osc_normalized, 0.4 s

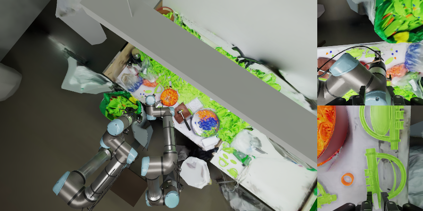R 554 372 38, 5 13 -99, -100 8 -4, 17. L 415 345 422, 42 -4 -91, 13 99 1, 35. Camera 454 199 1499, 7 5 -100, 57 -82 0

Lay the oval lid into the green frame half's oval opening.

[-0.022, -0.168, 0.041, 0.427, -0.141, -0.357, 0.62, 0.436, 0.252, -0.383, 0.082, 0.159, -0.285, 0.21]
